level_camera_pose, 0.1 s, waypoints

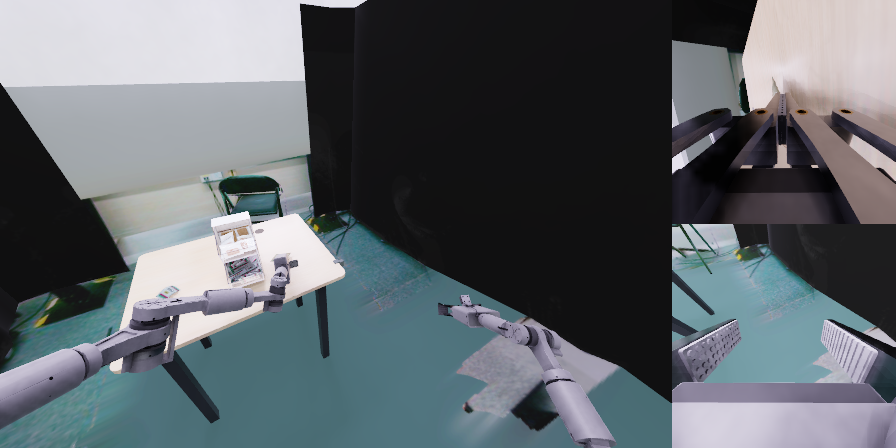R 428 737 562, 0 66 75, 100 -1 1, 81. L -227 665 744, -16 50 85, 15 86 -48, 0. Base. Camera 705, -1 54 84, 100 1 0
R607684391500566575600499501081 L443666436484550585515586452000 B500500500

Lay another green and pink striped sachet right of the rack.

L435668443482547586511588454000
